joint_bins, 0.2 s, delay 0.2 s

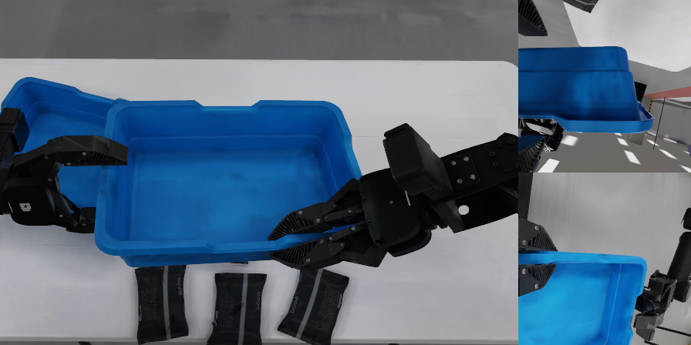R joints -39 -66 39 -131 -49 32 54, 317 -38 308, -15 83 -53, 99 16 -2, 15. L joints -34 65 -46 -87 161 66 6, 396 135 286, 15 -98 -14, 26 -9 96, 107. Camera 129 -21 845, 46 2 -89, 5 -100 0

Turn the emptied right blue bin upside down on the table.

128 128 128 128 128 128 128 0 128 128 128 128 128 128 128 160
